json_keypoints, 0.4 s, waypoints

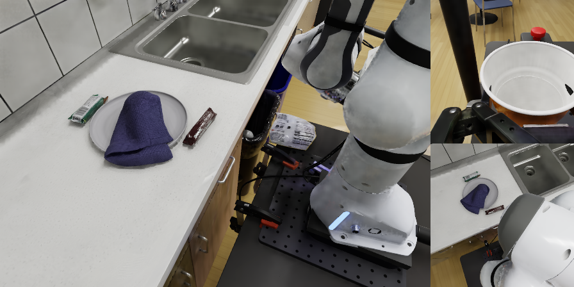R -88 -231 140, -92 -2 -40, -2 100 0, 81. Camera 129 420 625, 28 -61 -74, -91 -41 0
{"arm": {"points": [22.5, -228.6, 187.7, -86.5, -281.5, 140.3, -88.7, -180.7, 140.1]}}

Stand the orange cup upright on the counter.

{"arm": {"points": [146.7, -214.2, 244.1, 32.3, -255.1, 197.4, 41.1, -154.4, 196.9]}}
